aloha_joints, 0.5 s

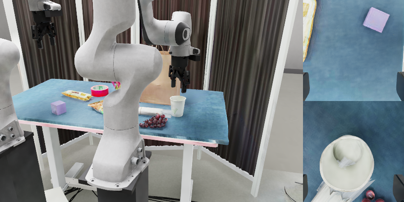R joints 9 -5 -24 -150 -5 145 -8, 411 -362 135, -2 0 -100, -75 -67 1, 85. L joints 1 -41 1 -153 -1 113 45, 334 256 314, 2 -2 -100, -100 -4 -2, 85. Camera -652 -537 504, 89 26 -37, 28 -96 0
[0.016, -0.721, 0.013, -2.671, -0.014, 1.971, 0.779, 1.00, 0.152, -0.089, -0.423, -2.623, -0.080, 2.528, -0.146, 0.99]

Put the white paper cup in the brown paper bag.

[0.016, -0.721, 0.013, -2.671, -0.014, 1.971, 0.779, 1.00, 0.151, -0.072, -0.424, -2.615, -0.054, 2.545, -0.162, 1.00]
